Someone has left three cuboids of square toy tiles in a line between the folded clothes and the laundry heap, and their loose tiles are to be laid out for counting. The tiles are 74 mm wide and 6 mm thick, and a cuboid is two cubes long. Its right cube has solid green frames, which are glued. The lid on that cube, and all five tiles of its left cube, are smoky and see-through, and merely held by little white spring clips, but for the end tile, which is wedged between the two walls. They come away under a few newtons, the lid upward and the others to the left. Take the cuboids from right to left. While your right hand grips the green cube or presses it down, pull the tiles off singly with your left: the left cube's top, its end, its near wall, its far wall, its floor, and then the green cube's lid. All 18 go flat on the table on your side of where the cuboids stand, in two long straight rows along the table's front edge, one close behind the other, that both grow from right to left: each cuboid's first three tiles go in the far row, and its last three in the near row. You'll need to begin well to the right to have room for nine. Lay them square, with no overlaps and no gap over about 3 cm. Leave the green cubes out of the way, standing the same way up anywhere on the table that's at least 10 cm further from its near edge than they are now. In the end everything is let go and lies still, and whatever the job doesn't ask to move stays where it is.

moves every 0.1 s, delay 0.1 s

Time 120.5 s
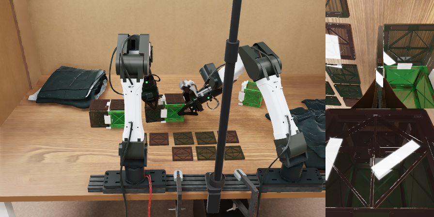C533 R514697559413549491490501599078 L492689547525597499492503600006

R508512507503502496490 L474491493500500508495
R509513508503503495490 L472491493501500509495
R509513509504503495490 L470490493501500510494
R510514510504504494490 L468491493501500510495
R511514511504504494490 L468492493501501511495
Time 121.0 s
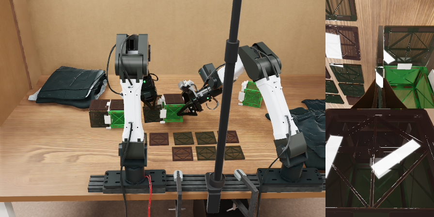C533 R513698559413549489488501599078 L488687545523597498490505599006

R508510507500504496490 L480494495501502508495
R493502489494498502490 L493496500502503503495
R486502483494496503490 L498496501502503500495
R486501484494496503490 L501496503503502499495
R489501485494496503490 L504496504503502498495
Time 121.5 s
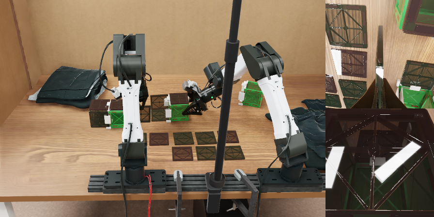C533 R519700565417555500496494600078 L479686542513599496489506599006

R494501490494498503490 L505496504503502498495
R498501494495499502490 L506497504503502497495
R499500496496499502490 L506497504503502497495
R500499497 L506497504503502497495
R500499498 L506498503502501497495
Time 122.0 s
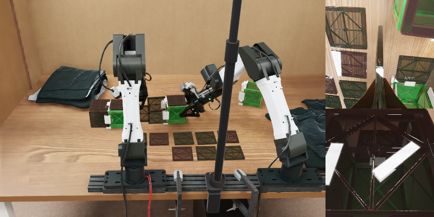C533 R516701562416554495493498600078 L479686542512599496490505599006

L505499502
L504500502
L503500502
L502500501
R500499501
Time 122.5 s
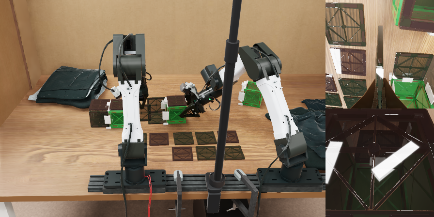C533 R516701561415553494492500600078 L480685543514599497490504599006

R500499501
R500498501
R500499501
L492495495
L484490490501499501494
L476493481505499501494
L471499469506499501494
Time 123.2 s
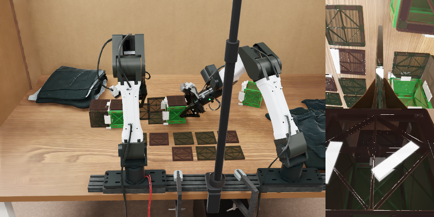C533 R516701561415553494492500600078 L478683542514599500490501599006

L479505473503500500494
L482510478507502500494
L483515481513503500494
L480516476516503501494
L480514478517504501494
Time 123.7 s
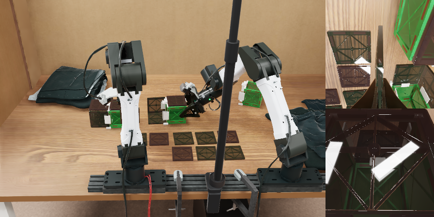C533 R516701561415553494492500600078 L468684534513598518488483598006

L481515479517504500494
L482517479517505500494
L484517481519506500494
L486516483520508499494
L489516485521509499494
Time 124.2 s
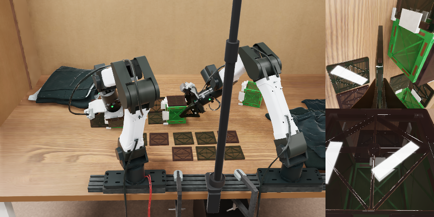C533 R516701561415553494492500600078 L457688528509588547490453588006

L491516486522510499494
L495516488523511499494
L498515490522512499494
L505512492517511498494
L510513495510510497494
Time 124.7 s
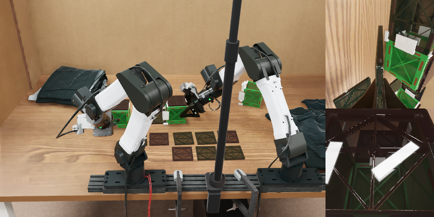C533 R516701561415553494492500600078 L449693525508571570495430571006

L511514497506507497494
L509515497504505497494
L508516495502503496494
L507516495501502495494
L506515495501501496494
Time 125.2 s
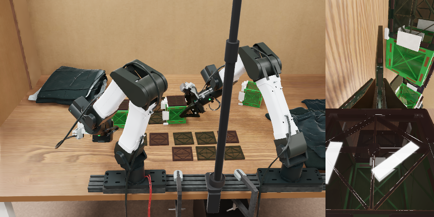C533 R516701561415553494492500600078 L449697524513563577501422563006

L506515495501501496494
L507513495500501495494
L507511495500501495494
L507508496500501496494
L507507496500501496494
